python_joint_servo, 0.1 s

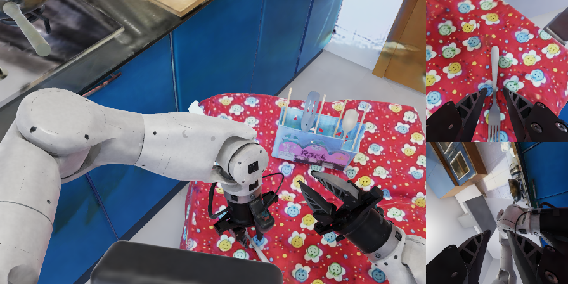R joints -42 -24 -4 -90 140 43 70, 375 -137 255, 34 82 45, -15 52 -84, 33. L joints 3 -78 28 -78 -26 7 -57, 355 -53 29, -22 -20 -95, -66 75 0, 31. Camera -15 -31 849, 60 10 -79, 17 -99 0
right.servo_j([-0.735, -0.415, -0.063, -1.571, 2.447, 0.746, 1.217])
right.gripper.move(0.033)
left.servo_j([0.057, -1.361, 0.491, -1.361, -0.448, 0.120, -0.988])
left.gripper.move(0.031)

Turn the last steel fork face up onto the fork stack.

right.gripper.move(0.032)
left.servo_j([0.026, -1.348, 0.475, -1.389, -0.462, 0.132, -1.007])
left.gripper.move(0.032)
